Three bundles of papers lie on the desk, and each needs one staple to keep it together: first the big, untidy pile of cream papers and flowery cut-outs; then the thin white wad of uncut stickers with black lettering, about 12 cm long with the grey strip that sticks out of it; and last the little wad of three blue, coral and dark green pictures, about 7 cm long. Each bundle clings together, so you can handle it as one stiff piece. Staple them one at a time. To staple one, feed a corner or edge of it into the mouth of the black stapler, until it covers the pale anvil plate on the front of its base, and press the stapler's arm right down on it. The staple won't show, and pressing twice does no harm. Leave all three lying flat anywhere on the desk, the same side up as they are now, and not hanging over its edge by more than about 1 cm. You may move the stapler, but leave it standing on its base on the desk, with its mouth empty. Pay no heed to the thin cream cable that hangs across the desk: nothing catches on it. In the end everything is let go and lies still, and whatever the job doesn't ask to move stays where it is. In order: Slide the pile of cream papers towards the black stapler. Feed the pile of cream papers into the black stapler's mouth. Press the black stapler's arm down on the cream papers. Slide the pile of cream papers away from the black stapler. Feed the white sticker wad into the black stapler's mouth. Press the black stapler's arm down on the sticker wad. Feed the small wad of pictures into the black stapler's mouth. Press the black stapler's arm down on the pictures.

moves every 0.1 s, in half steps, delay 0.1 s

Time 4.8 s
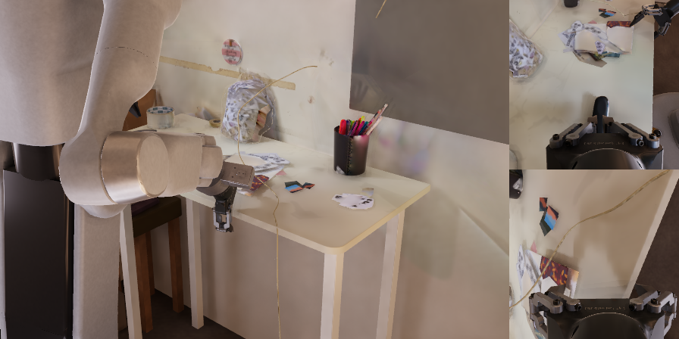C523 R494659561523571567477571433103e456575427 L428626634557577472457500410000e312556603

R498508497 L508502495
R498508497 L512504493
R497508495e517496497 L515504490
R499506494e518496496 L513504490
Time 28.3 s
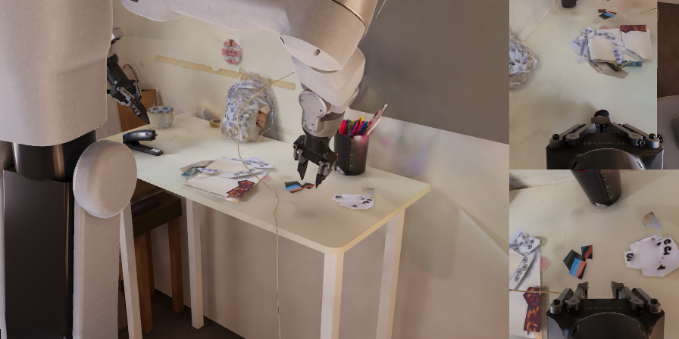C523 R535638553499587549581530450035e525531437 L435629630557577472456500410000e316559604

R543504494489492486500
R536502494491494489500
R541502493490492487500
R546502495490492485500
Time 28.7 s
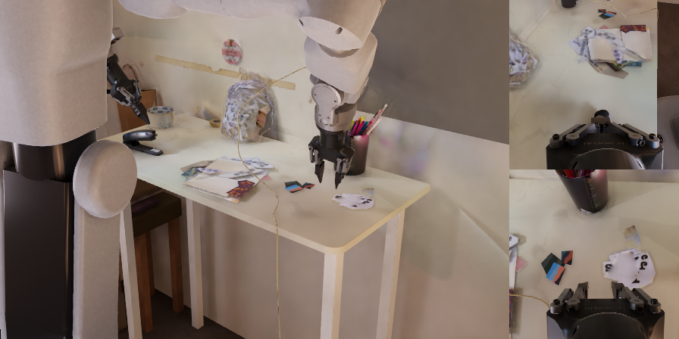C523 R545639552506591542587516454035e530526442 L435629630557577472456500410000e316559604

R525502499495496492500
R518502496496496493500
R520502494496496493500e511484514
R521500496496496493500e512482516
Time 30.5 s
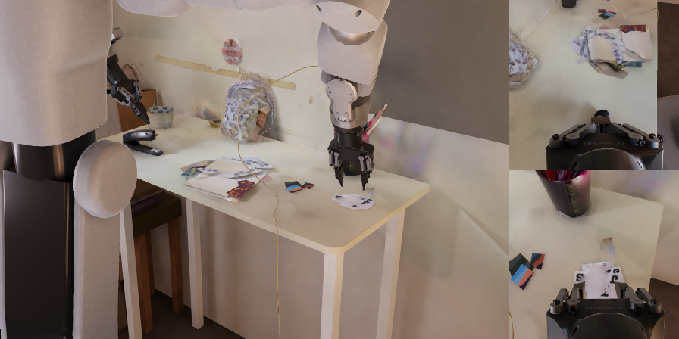C523 R557641552515592535591500460055e535523449 L435629630557577472456500410000e316559604

R502524503498500501537
R503524505500502500526
R502526503500500500514
R501518502
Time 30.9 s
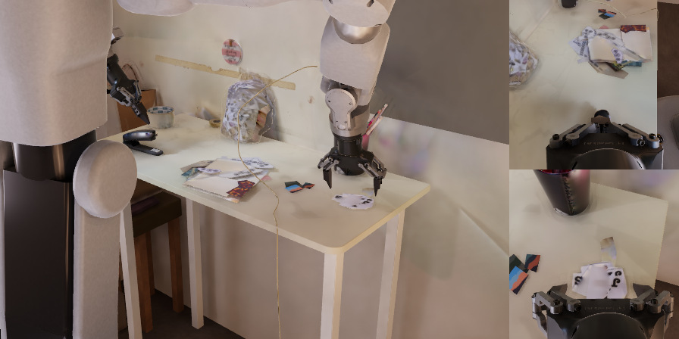C523 R557646553516593534591499460100e538522455 L435629630557577472456500410000e316559604

R500514500
R500514500
R499514498
R499514498
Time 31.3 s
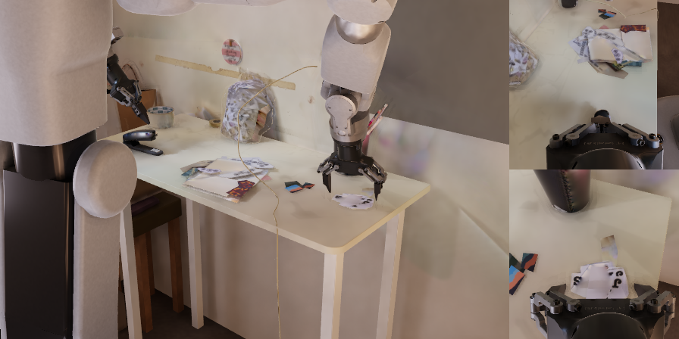C523 R558649553516593534592499460101e540521458 L435629630557577472456500410000e316559604

R499514498
R499514498
R499510498
R500506500
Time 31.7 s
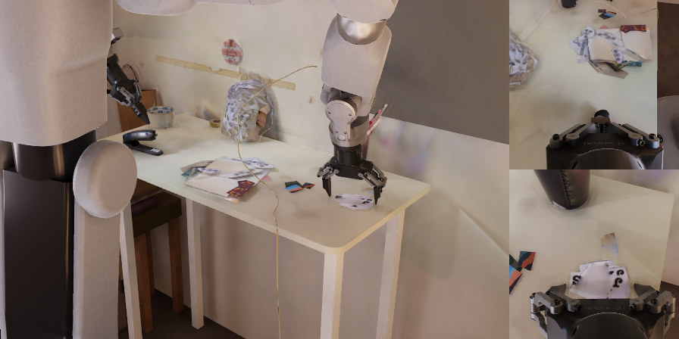C523 R558651553516593534592499460101e541521460 L435629630557577472456500410000e316559604

hold
hold
hold
hold
R499500498500500500460
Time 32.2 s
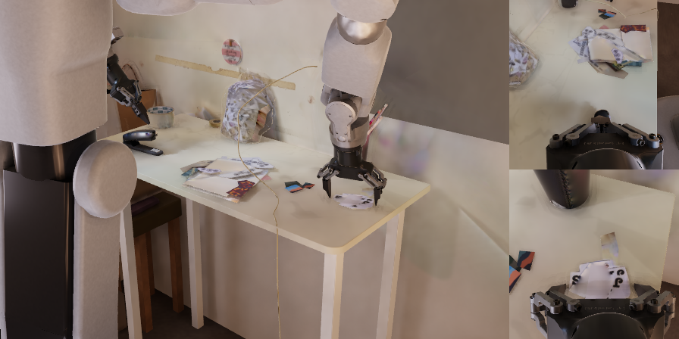C523 R558651553516593534592499460101e541521460 L435629630557577472456500410000e316559604

R499500498500500500460
R501502497498500501460
R501504494498500501460
R501504494497500499460
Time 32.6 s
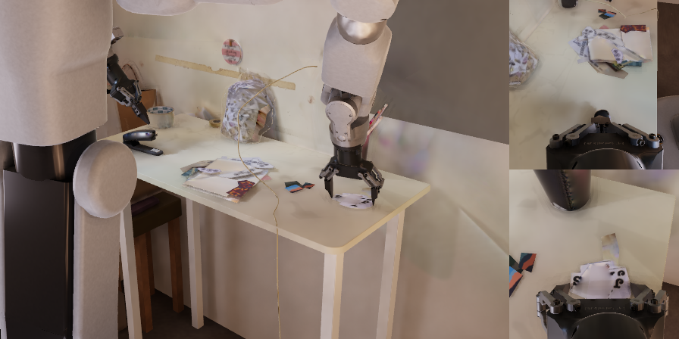C523 R558651554515592535592500460091e541521460 L435629630557577472456500410000e316559604

R499504494497502499460
R499478494498494501490
R497454495500486500490
R481450519504484500490
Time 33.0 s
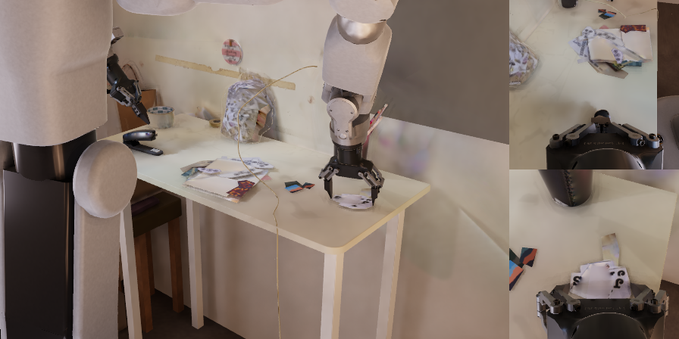C523 R557649552514593533593499463091e540521459 L435629630557577472456500410000e316559604

R458460538504482500490
R441478542502480499490
R436488545500480500490
R433494544500482500490
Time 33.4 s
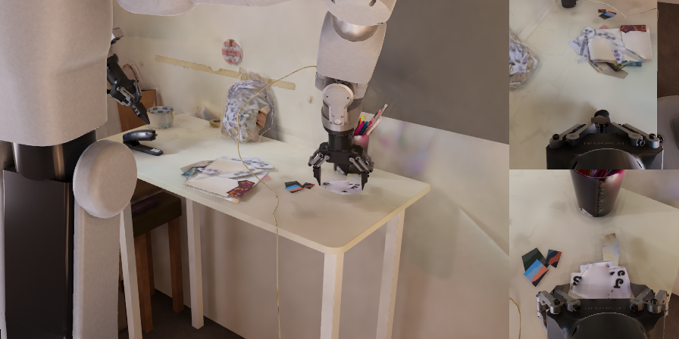C523 R550643558510593536597499474091e539521457 L435629630557577472456500410000e316559604

R433496540501482502490
R430498539501482502490
R434498541500482500490
R431496541500482500490
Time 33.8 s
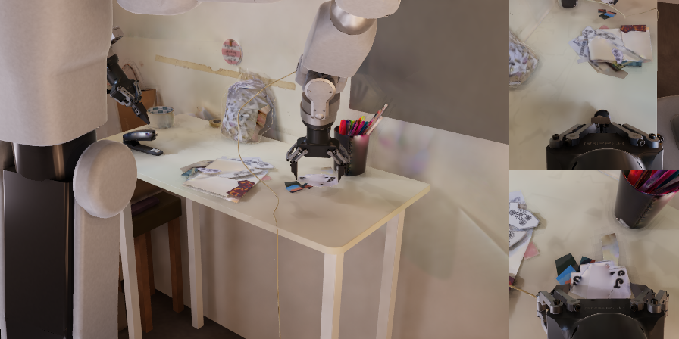C523 R537643566506593536599499486091e543520465 L435629630557577472456500410000e316559604

R431496541503482501490
R431496541503482501490
R433498540500482500490e516484570
R432496542500482500490e513480577
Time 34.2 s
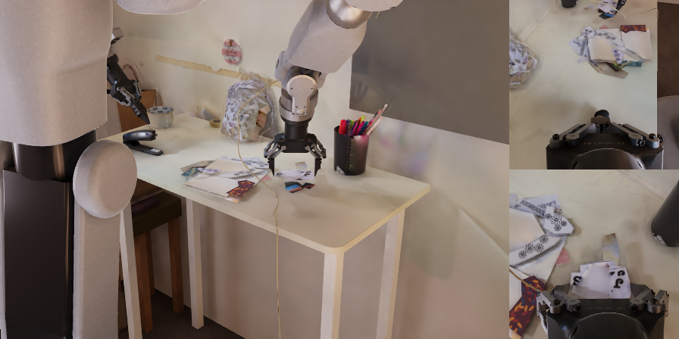C523 R522643574501593537600500499091e546519478 L435629630557577472456500410000e316559604

R435494543500482500490
R434496541501482502490
R434496541503482501490
R433496540502484499490
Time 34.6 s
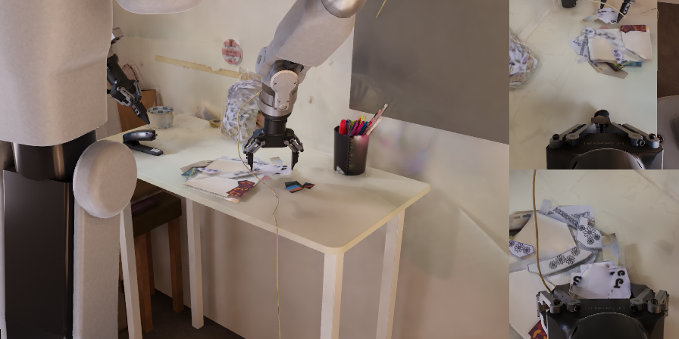C523 R512643581497593537600500510091e548516491 L435629630557577472456500410000e316559604

R431496541500482500490e496484585
R431496541501482502490e493480587
R438494541502482499490
R438496541502482499490
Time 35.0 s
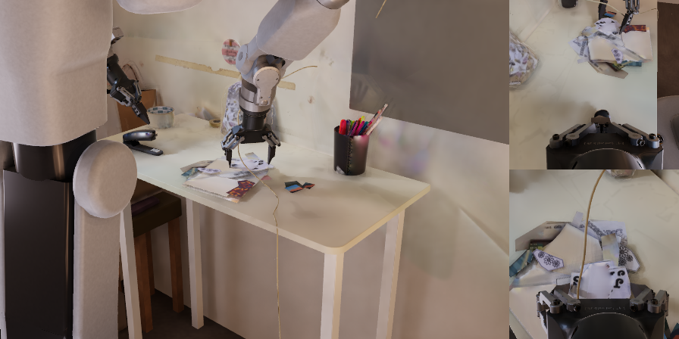C523 R498643588492593536598500521091e547515507 L435629630557577472456500410000e316559604

R435496543502482499490
R436496540500484500490
R436496540501484502490e474488580
R437496542501482502490e470484580
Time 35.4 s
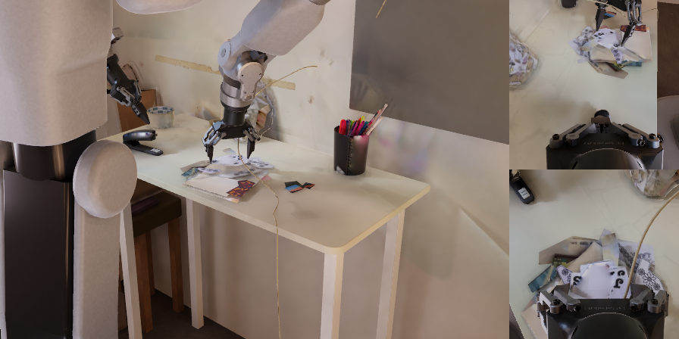C523 R486643596488593535595500533091e544514521 L435629630557577472456500410000e316559604

R438496541502482499490
R438496544502484499490
R436498540500482500490
R460496527500490500490e471486549
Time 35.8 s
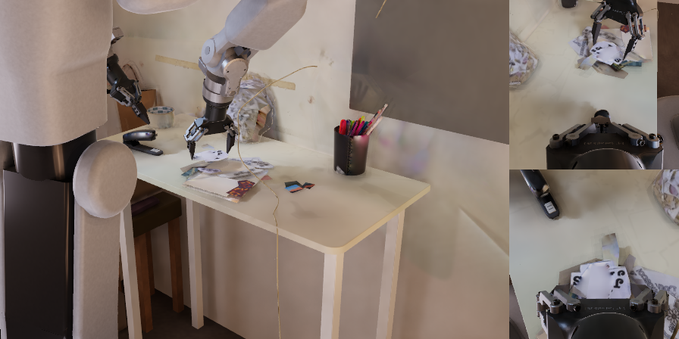C523 R472643604483593533589500545091e537513536 L435629630557577472456500410000e316559604

R465496524502492499490e471484544
R467498526502490499490
R460498527501488502490
R478498518500494500490
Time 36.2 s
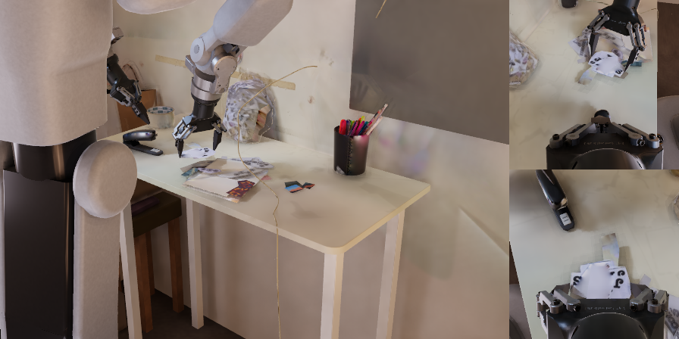C523 R466643608482593532587500550091e533511544 L435629630557577472456500410000e316559604

R482502513502494499490e479490527
R481504514e476488529
R481504514500494500490
R487502513
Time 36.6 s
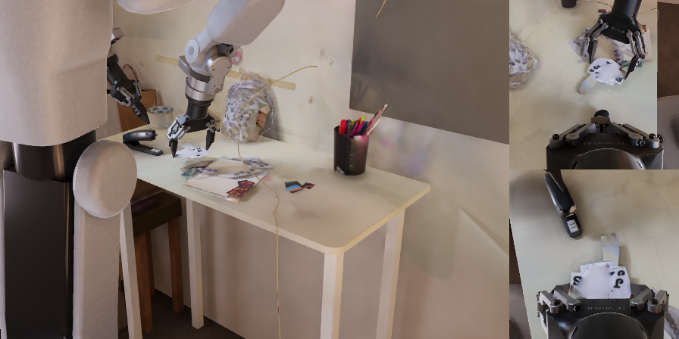C523 R461644610480593532584500554091e529511549 L435629630557577472456500410000e316559604

R490502511500496500490
R488502507
R487502510502496499490
R486502508e485492517
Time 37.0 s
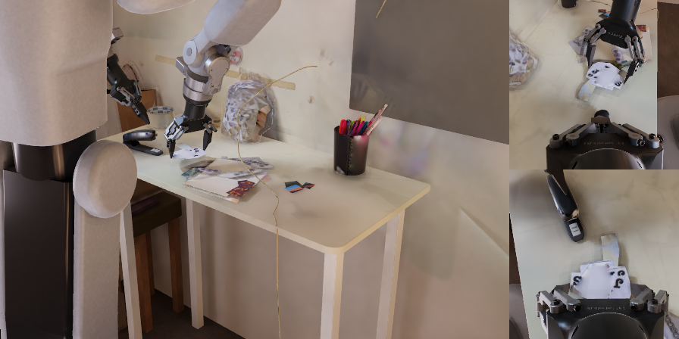C523 R459645612480593531583500555091e526511552 L435629630557577472456500410000e316559604

R488500507500496500490e485490517
R494498506
R500496507
R499498503
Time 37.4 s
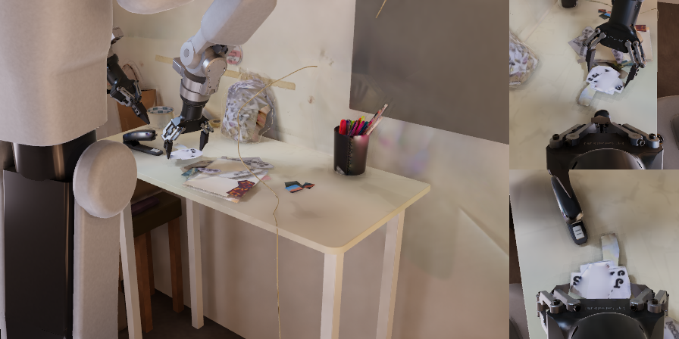C523 R458646613479593531582500557091e524510554 L435629630557577472456500410000e316559604

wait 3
R477498517 L499504498
R455500533 L499508498
R441500542 L498512497
R446504538 L498514497
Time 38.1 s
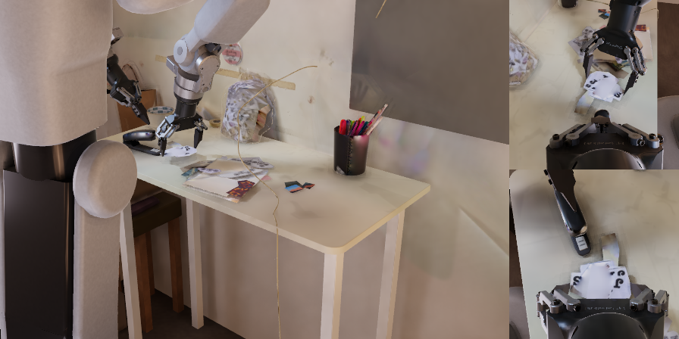C523 R452646617479593531582500557091e521512558 L435630630557577472456500410000e315559604

R450504536 L498514497
R455504533 L498512497
R467504523 L498510497
R484510512 L501518494
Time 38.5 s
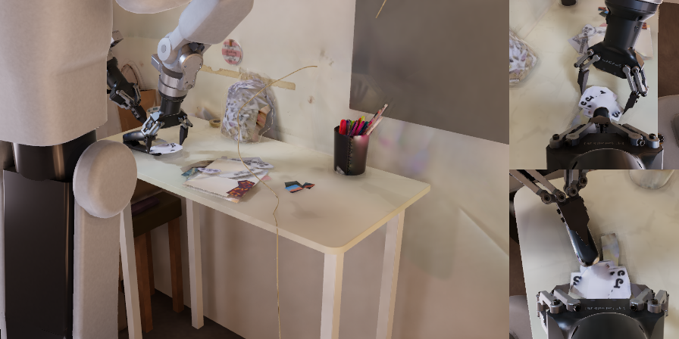C523 R443646623479593531582500557091e514514564 L434631630557577472457500410000e315560603

R495516503 L506526494
R498514501 L506522491
R500506500 L505518492
L506520494
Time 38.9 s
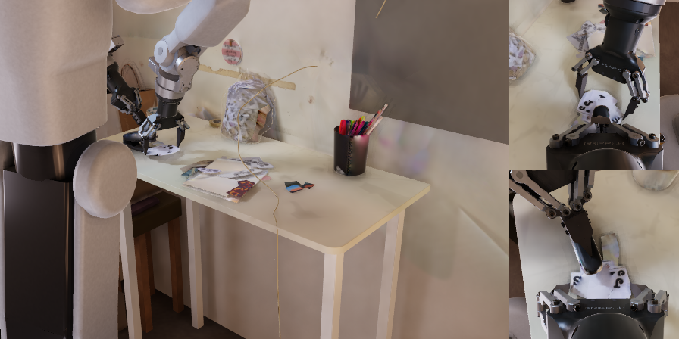C523 R441648624479593531582500557091e513516565 L435634629557577472457500410000e316561603

L505522492
L503518493
L500518496
L497518495
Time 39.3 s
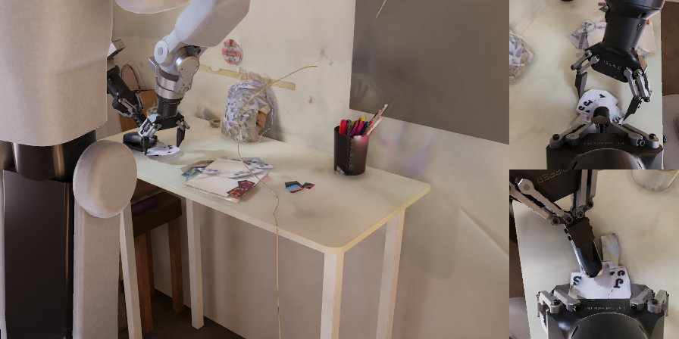C523 R441648625479593531582500557091e513516565 L436637629558577472457500410000e317562603

L494520494
L494520494
L494518494
L495514496
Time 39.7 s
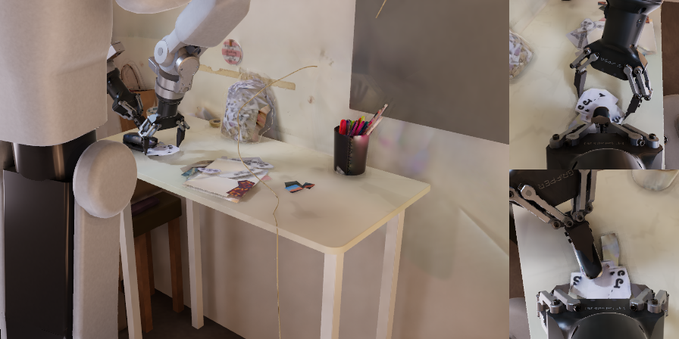C523 R442648625479593531582500557091e513516565 L436638629558577472457501410000e317562602

L495514496
L495514496
L495510496
L495510496
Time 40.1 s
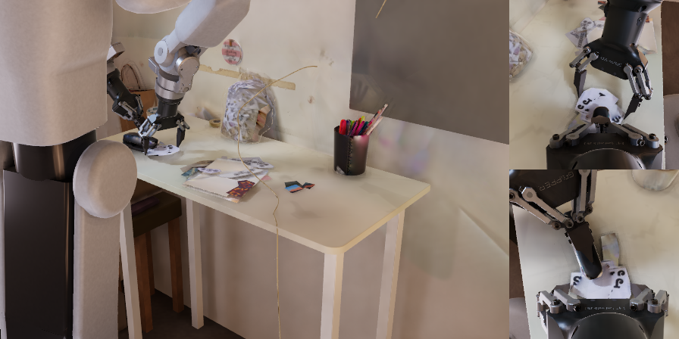C523 R442648625479593531582500557091e513516565 L436638629558577472456501410000e317562602

L495510496
L495510496
L495510496
L495510496
L495510496
L495510496
L495510496
L495510496
L494496499
R500496500 L493482500
R512492493 L492468503
R523486483 L495458508
R541488475 L498456508
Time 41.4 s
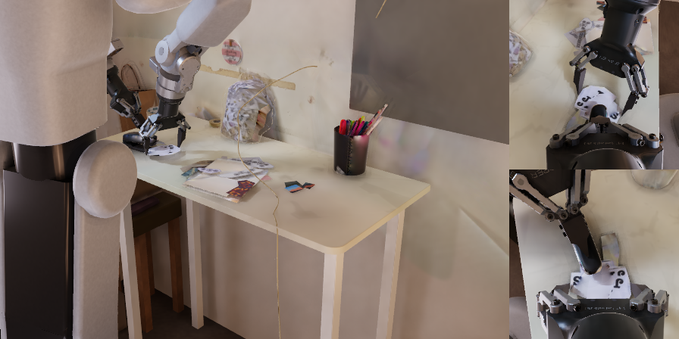C523 R444647623480593531582499557091e515515563 L434635629557578472457499410000e316561603

R549490465 L501454506
R557494471 L505466504
R557494481 L507480503
R548492520 L504490502
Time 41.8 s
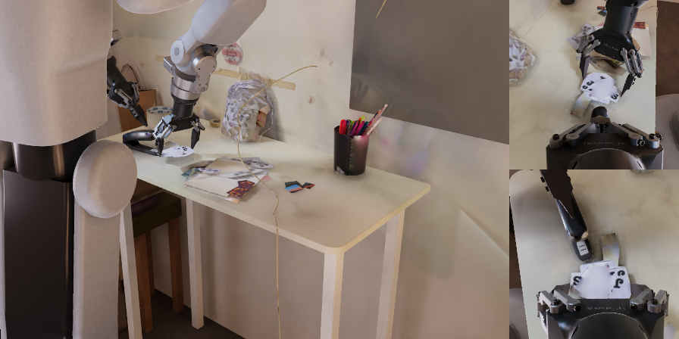C523 R455646617479593530582500557091e521512558 L433631629557578472457499410000e315559603

R539490547 L504490502
R533488564 L504490502
R529490557 L503494501
R521492546
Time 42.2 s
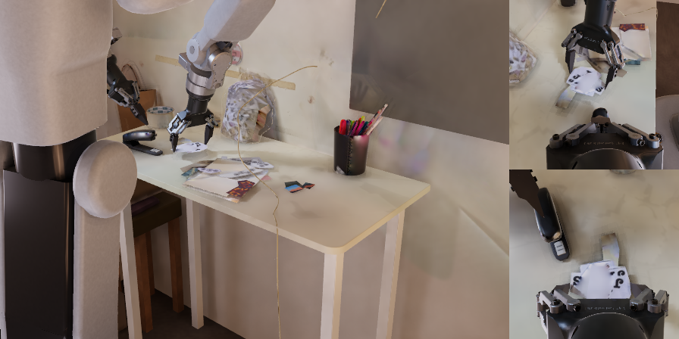C523 R461645625479593530582500557091e521511557 L434630629557577472456500410000e315559603

R511494529
R507502522
R504510518
R506512517
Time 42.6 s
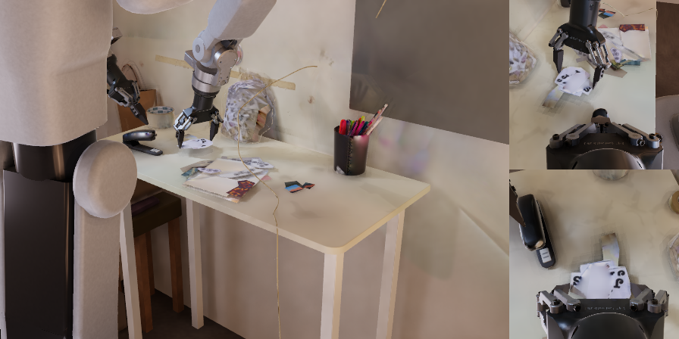C523 R464646629479593531582500557091e520511558 L434629629557577472456500410000e315559603

R504508514
R499508510
R497510507e489500509
R497510502e491500508
